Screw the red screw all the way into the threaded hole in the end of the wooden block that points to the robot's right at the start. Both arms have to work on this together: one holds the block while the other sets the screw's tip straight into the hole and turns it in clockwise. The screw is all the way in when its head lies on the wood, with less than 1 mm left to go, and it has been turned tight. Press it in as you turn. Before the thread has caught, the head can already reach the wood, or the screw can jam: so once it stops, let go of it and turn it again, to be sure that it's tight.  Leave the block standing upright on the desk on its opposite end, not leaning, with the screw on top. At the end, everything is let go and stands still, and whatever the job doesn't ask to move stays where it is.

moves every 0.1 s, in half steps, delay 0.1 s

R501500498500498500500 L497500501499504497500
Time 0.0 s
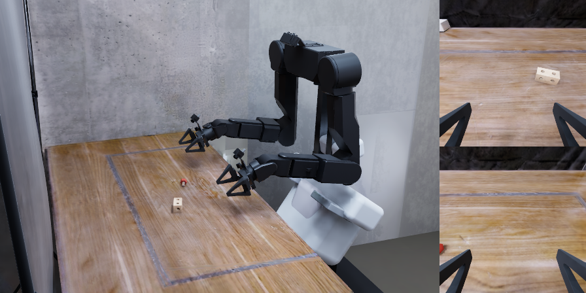C520 R461677745413538469466499594099e570673795 L503675636413537469466499594099e619673668

R503502492502492501500 L494502504495508496500
R503504486503486499500 L487502501490514492500
R502506484503482499500 L482500498487520489500
R501508479504478500494 L474500497483528487500
R502510471504474500494 L470506500484530486500
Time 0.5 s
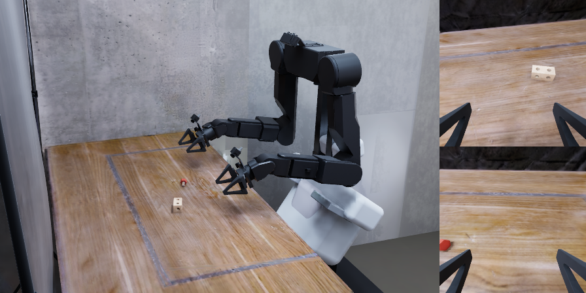C520 R462677742417539460457500590097e568672799 L499675638411540479481508598099e617671660

R500510470504474500493 L471510498483530483493
R499510474505474498500 L470510500483532483493
R500510472505472498495 L471510498481530482493
R501510475504474500500 L472512496481530482500
R501512475504474500495 L470510500485530484495
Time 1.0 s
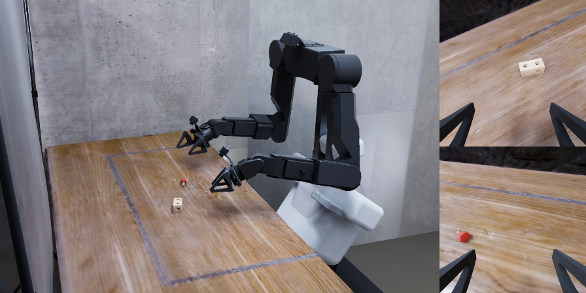C520 R462677735428539443438499578088e561669805 L492676640414551498511523597089e610666643

R503514474505474498500 L474512497483530483500
R501514475505474498495 L474512495481530482500
R501512475504474500500 L473512492481528482500
R501514475504474500495 L473512492483528483494
R502514477505474498500 L472512494484530481494
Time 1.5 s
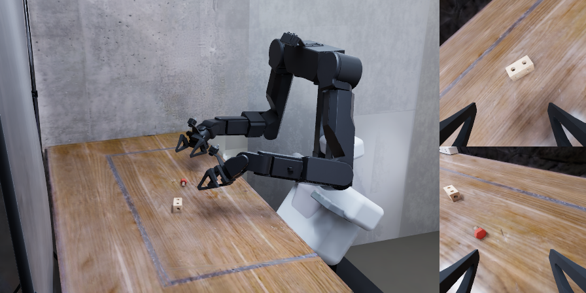C520 R463678727443540429422499562080e551666808 L485677642423562513541533585083e598658629

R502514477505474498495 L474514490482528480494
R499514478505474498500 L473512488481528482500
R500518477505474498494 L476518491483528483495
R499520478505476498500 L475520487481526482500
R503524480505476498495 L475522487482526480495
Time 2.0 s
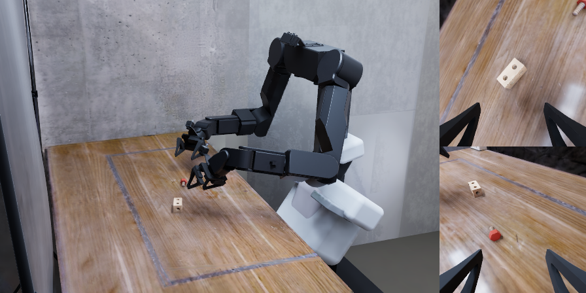C520 R464679721459542419411499545073e542663810 L479679644437574523566536566075e584648621

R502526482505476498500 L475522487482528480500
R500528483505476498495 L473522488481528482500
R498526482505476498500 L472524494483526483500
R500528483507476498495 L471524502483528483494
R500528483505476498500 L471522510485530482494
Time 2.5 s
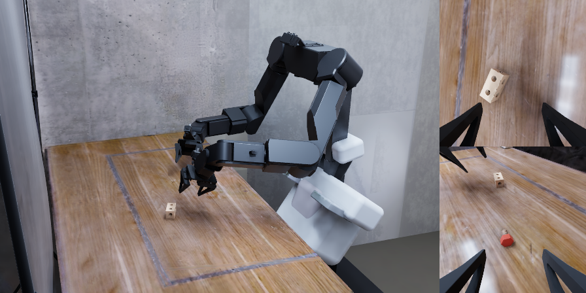C520 R465682714478542412403499524065e531659808 L474683642454586525585534539070e568636617

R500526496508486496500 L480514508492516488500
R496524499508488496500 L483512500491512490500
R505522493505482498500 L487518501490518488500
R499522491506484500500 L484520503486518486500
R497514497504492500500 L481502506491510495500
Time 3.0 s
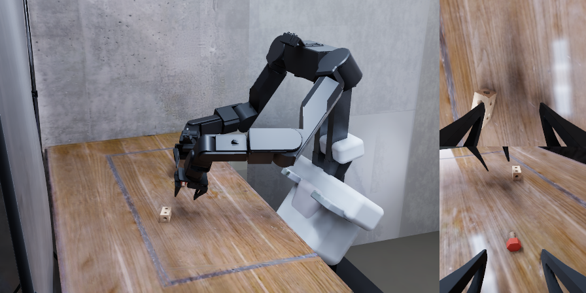C520 R465685710492543410400499509063e523655804 L470687643468592524594527520066e554626619

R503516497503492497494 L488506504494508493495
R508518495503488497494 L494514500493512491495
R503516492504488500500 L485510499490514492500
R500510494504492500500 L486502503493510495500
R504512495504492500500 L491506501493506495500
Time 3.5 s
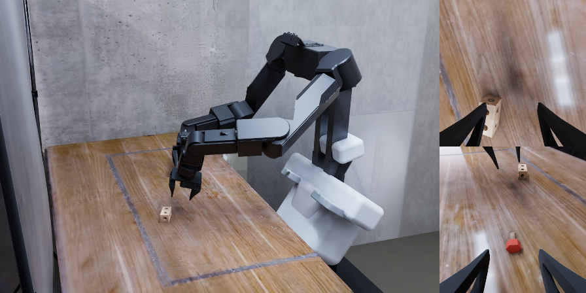C520 R465687708498544410400499502057e518652802 L467687644475594523597523508061e546618622

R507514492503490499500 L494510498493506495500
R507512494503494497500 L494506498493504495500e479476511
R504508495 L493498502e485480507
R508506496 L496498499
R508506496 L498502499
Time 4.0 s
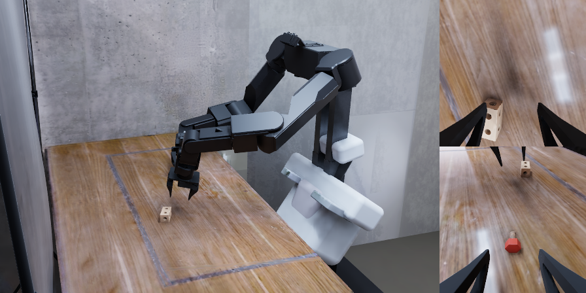C520 R465688708501546411400499499057e516651801 L466688644479595522598521504061e542614624

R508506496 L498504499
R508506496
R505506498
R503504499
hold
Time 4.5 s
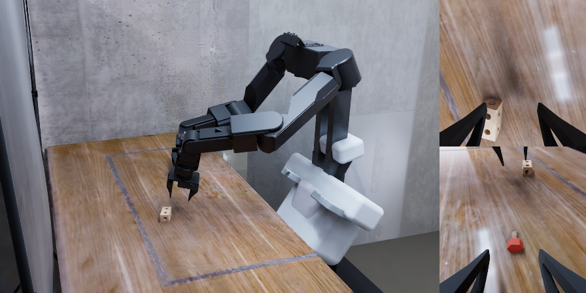C520 R465689708502546411400500498057e516651801 L466689644479596521598520504061e541614624

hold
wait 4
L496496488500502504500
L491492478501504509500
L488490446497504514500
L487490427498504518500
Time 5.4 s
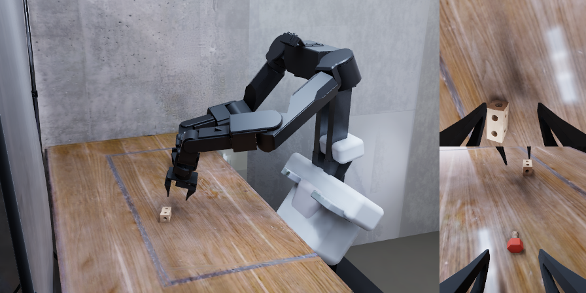C520 R465689708502546411400500498057e516651801 L463688644475594523597526501061e541613624

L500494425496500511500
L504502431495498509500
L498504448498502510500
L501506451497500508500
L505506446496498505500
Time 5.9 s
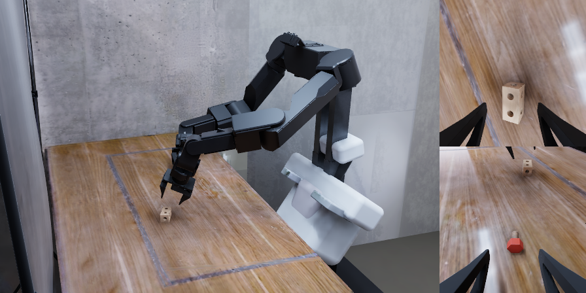C520 R465689708502546411400500498057e516651801 L459686635464590524592538497061e542610621

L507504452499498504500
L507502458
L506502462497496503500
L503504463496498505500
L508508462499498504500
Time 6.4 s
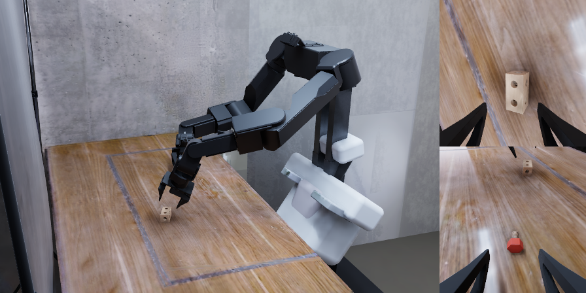C520 R465689708502546411400500498057e516651801 L457687630460588524590543496061e543609621

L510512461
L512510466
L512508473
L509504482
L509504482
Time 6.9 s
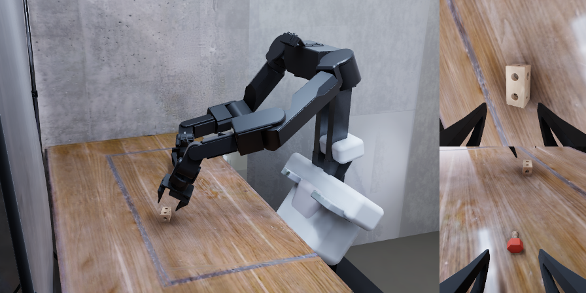C520 R465689708502546411400500498057e516651801 L457688627458588524590544496061e543609621

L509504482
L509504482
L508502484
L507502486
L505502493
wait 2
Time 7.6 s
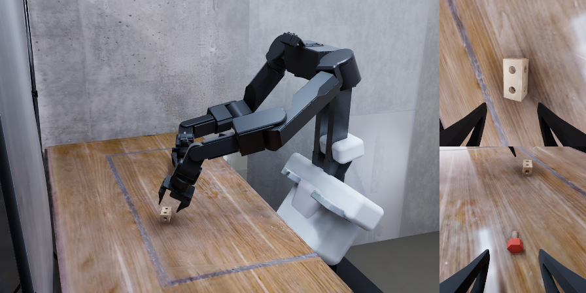C520 R465689708502546411400500498057e515651801 L458688625458588523590544497061e543609620

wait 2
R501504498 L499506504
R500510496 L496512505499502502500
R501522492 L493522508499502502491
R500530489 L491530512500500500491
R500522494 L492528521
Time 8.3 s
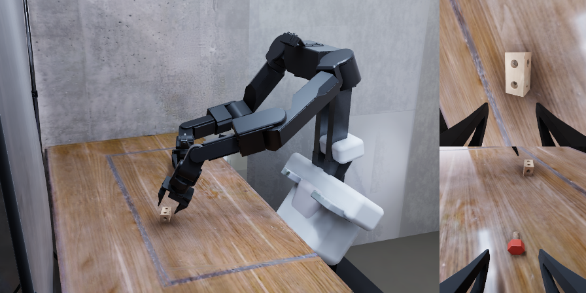C520 R466691706503545411400500497057e515651799 L457688622456587522589546496054e543609620

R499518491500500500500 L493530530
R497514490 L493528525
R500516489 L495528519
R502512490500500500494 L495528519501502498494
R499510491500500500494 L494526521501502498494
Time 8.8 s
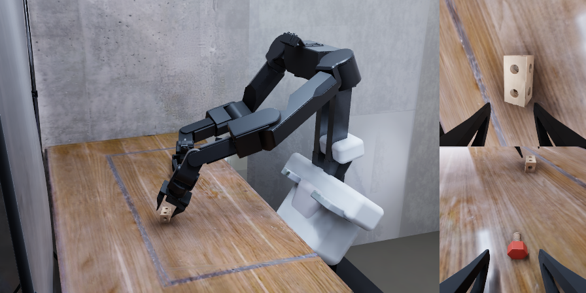C520 R466695704503544410400500497056e514651797 L455692624456587522589546496050e539611625

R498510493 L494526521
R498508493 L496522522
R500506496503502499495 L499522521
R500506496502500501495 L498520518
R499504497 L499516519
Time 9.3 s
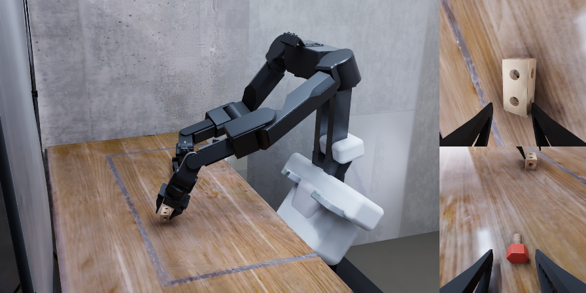C520 R466696702503544410400500497047e513652795 L453696624456587522589546496046e536612629

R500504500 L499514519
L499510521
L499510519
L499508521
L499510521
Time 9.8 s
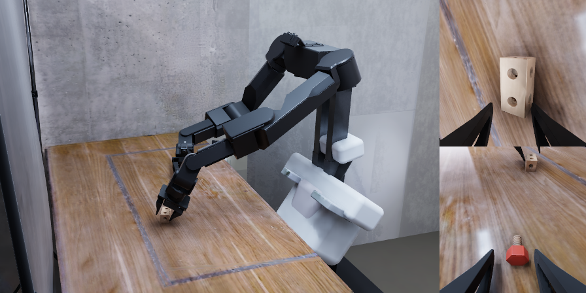C520 R466697701503544410400500496047e513651794 L453696624456587521589545496046e536612630

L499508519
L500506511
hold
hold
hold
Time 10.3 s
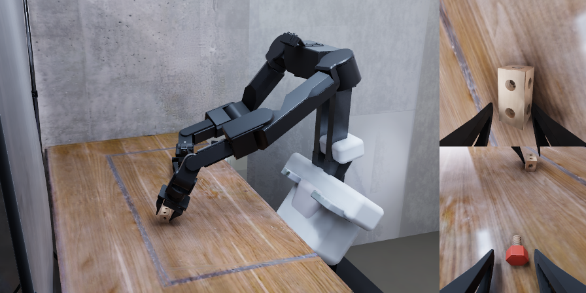C520 R466697701503544410400500497047e513651794 L453697627457587522589545496046e535612631

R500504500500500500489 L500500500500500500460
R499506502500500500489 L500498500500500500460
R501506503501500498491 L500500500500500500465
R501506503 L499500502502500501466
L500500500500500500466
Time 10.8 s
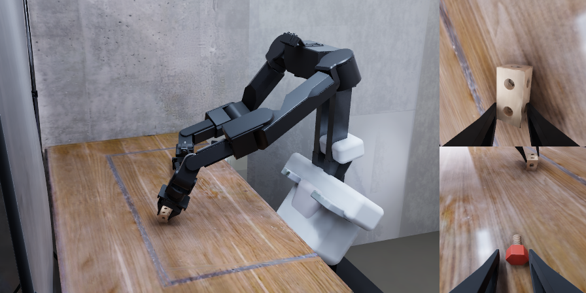C520 R466697702503545411400499496033e513651794 L453697627457587522589545496035e535612631

hold
hold
hold
R500502500500502500468
R500500500500500500468
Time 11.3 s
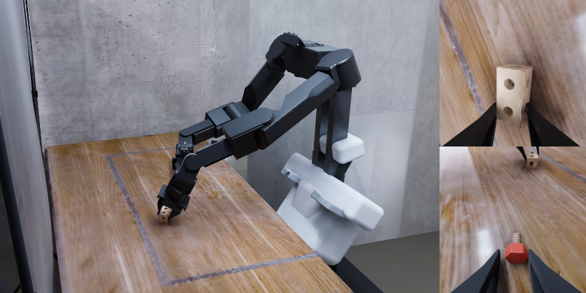C520 R466698702503545411400500497029e513651794 L453697627457587522589545496035e535612631

R500498500500500500476
R498498499500500500476
R500500500500500500476
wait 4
R500494500 L502492505502500501490
R502488501 L504486508503500503490
R504472501502500505490 L508470518508500507490
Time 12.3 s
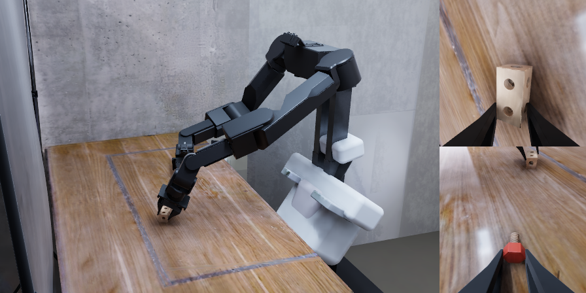C520 R466698702503546411400500497025e514652794 L453697628457588522589545495035e537613630

R504458500501500509490 L515458516510498512490
R510442497500500513490 L519448528516500521490
R515440501505502515490 L522448544519502524490
R519434505507502522490 L528458564522504527490
R523432506507500526490 L527462572522502532490
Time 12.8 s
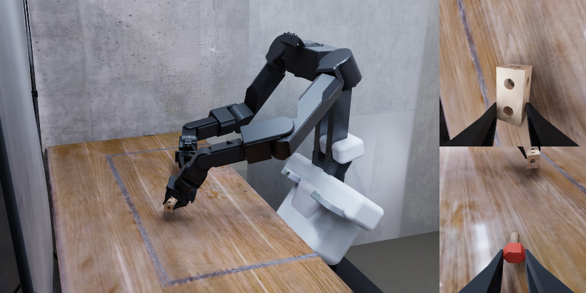C520 R469689700499553415400493497025e517654796 L458689634446579529583556504035e551617617

R528432504507498526490 L534466568522500532490
R529432502507500526490 L538466565523500530490
R529430502509500527490 L535464560523500530490
R531432503510500525490 L533462559522498532490
R531432503509500527490 L536464558523498530490
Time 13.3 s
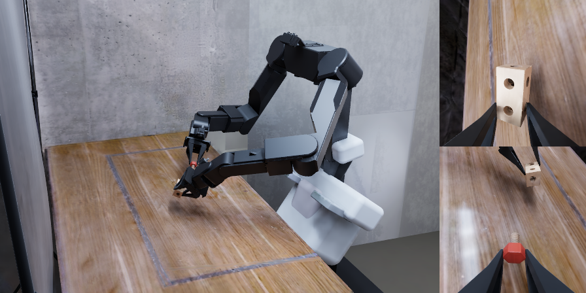C520 R476677700487562422403474496025e522657800 L465684652427554542565574518035e569631612

R533436502509498527490 L540468560523498530490
R536440501510498525490 L537468554521498529490
R532446499511498523490 L537468554522498527490
R527464495505496515490 L520474531513498518490
R518476492502496511490 L517478530511500517490
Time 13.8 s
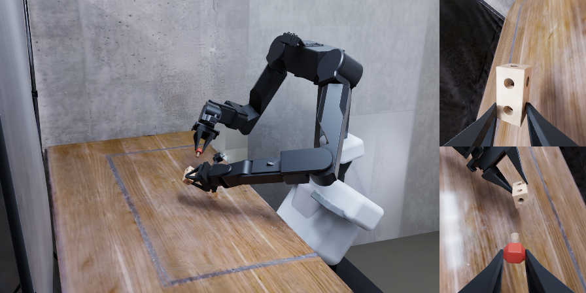C520 R481665701474566429410458494025e524657800 L473679666416528547546582535033e582642615

R510484495503498510490 L512470530511500521469
R514482492502498507490 L517474540513500518470
R512482492500498506490 L514484537511500510470
R510488489498496506490 L507480528509500510490
R507494488 L504474518508500512490
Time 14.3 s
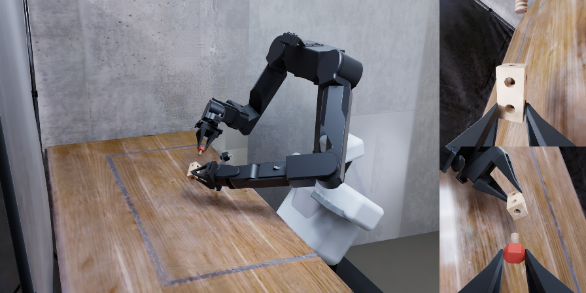C520 R483663700471567432412454492025e523657800 L477677672413514547536583542031e586647619

R507494488 L506478519507500511490
R506496489 L506482519505500510490
R503496492 L502482518505500508490
R500500489 L501480513506500507490
R499500485 L502480511504500508490
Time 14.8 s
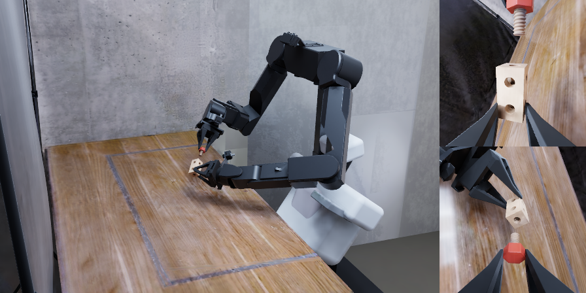C520 R484663699471567431412453492025e524658798 L478676675412507547531583546031e588650621

R499502487 L501482509502500505490
R495502490 L498484506
R496500494 L496482505
R498498495 L497484503
R497496497 L497482503
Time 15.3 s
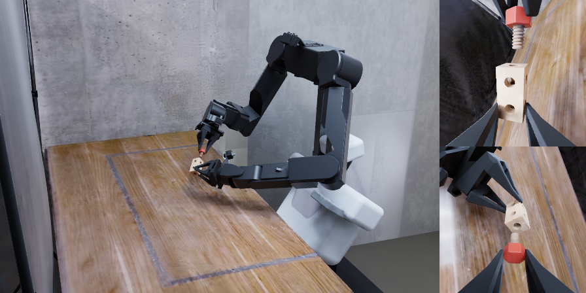C520 R484664697471566431412453491025e523658797 L479675676412505547530584546031e588650622

R497496497 L497488503
R497498497 L497492501
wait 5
L500502500
R499502497 L504504501
R500502496 L504506501
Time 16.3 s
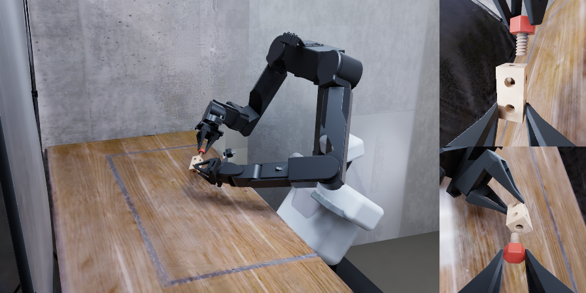C520 R483664696471566431413452491025e523658797 L479673677412504547529584547031e588651622

R500502496 L506510502
R500502496 L506512502
R499504497 L507516505
L507516505
L505514504
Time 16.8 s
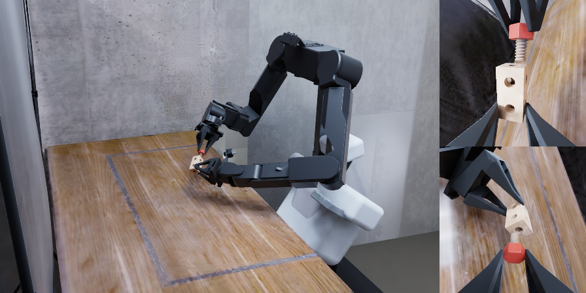C520 R483664695471566431412452491025e523658796 L479674677412503547528584547031e589651622

L504514501
L504514501
L504514501
L504512501
L504510501
L502506501
L501504498
L501504498
L501504498
L501504498
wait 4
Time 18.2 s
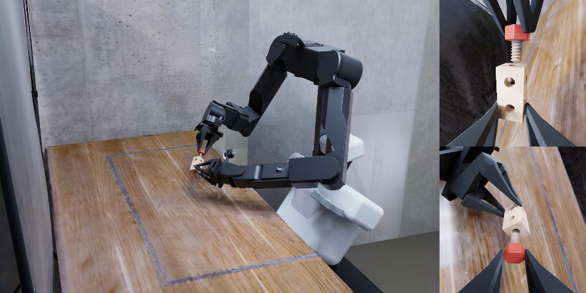C520 R483665695471566431412452491025e523658796 L479674677412503547528584547031e589651622

L500502500
L499504502
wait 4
R501500498
R499502497
R500502496
R500504496
R498502493
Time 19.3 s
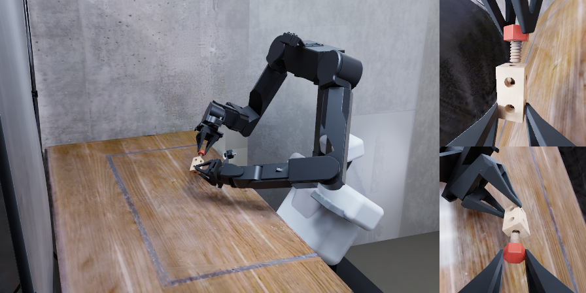C520 R483665695471566431412452491025e523658795 L479675677412503547528584547031e589651623

R498502493
R498502495
R496500494
R496500492
R496502492
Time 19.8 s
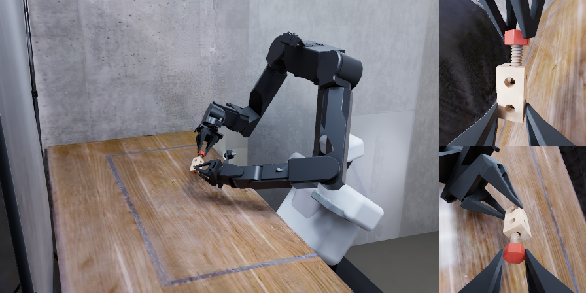C520 R483666694471566431412453491025e523659795 L479675677412504547528584547031e589651623

R496500492 L501496503
R498498493 L501496503
R498498495
R498498495
R498498495
R498498495
R500496496
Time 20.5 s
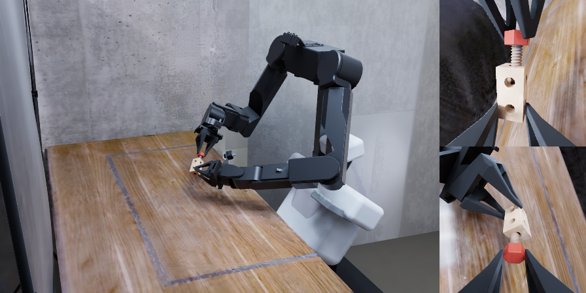C520 R483666693471566431412453491025e523659794 L479676676411504546528584547031e589651623

L501496503
L503498503
hold
L501498503
L503498503
hold
L501498503
L501498503
L501498503
L503498503
L504496501
R500500500 L504496501
L504496501
L504496501
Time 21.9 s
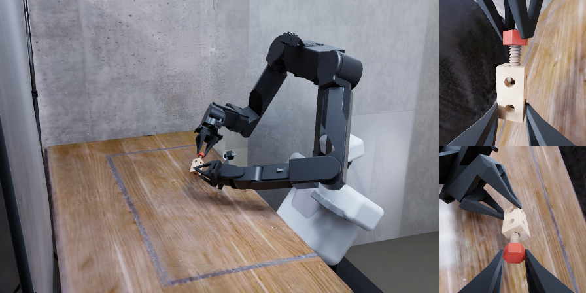C520 R483666693471566431412453491025e523659794 L480675677412503547528584547031e589651622

R496502505 L499506487
R496502505 L497512480
R496502505 L496512482
R496502505 L496512482
R496502505 L496512482
R497502503 L496512482
L495510483
L497510486
L497506490
L499506491
L498506493
L500506494
L500504496
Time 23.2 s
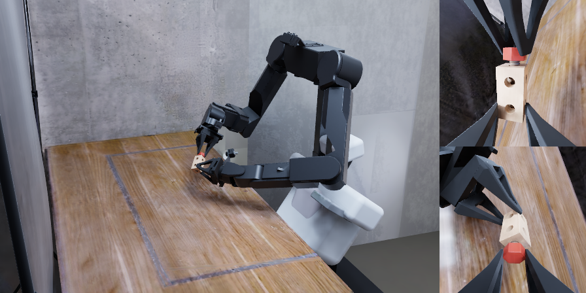C520 R483666692471566430412453491025e523659793 L481674678412502548528584547031e589651622

L500502496
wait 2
R499500497
R500502496 L499502497
R496504492
R495506490
R494508487 L497498501
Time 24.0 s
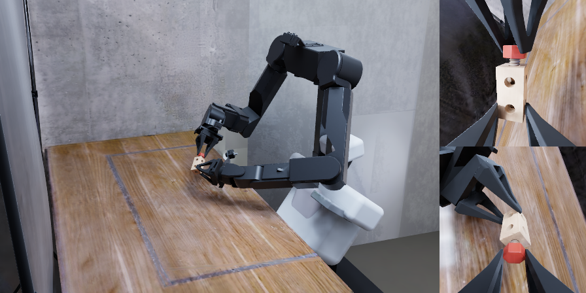C520 R483667692471566430412452491025e523659793 L480675677412503547529584547031e589651622

R495506485
R493504489 L497496503
R495504490 L497496503
R496502494 L499496504
R498500495 L498494506
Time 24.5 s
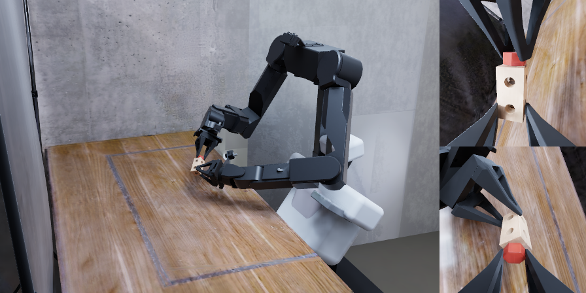C520 R482669690471566431412453491025e522659791 L480676677412504547529583547031e589651622

R497498497 L498492506
R497498497 L498492506
R497498497 L498494506
R497498497 L499496504
R497498497 L499496504
R497496497 L499498504
R499498497
R498498499
hold
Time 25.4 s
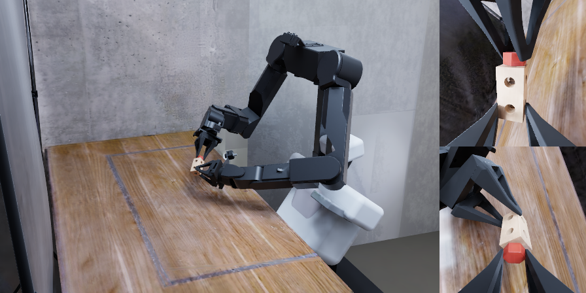C520 R482668689471566431412452491025e522659790 L480675676412504546528584547031e589651622

hold
R500500500500506494490
R499502497497510484490
R501506496495512479490
R501504498494514476490
R501504498493518474490 L500498504
R501502498491520473490 L502500505
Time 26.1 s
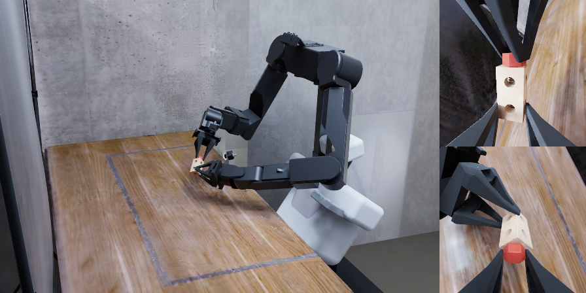C520 R482668688475569433406467502025e524661787 L480676676411504546528584547031e589651622

R501502498490520471490 L502500505
R502504501491522467490 L502498507
R504504501491522467490 L502498507
R502502501489522466490 L502498507
R502502501489522466490 L502498507
